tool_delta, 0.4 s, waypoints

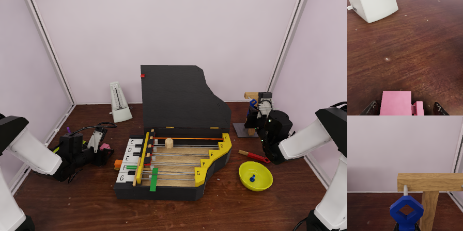R 325 457 622, -2 -1 100, 100 0 2, 14. L -300 611 535, 33 52 79, 92 0 -39, 63. Camera 630, 0 62 78, 100 1 0

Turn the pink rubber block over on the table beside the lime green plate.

R500500503501500500486 L501499500500500499458
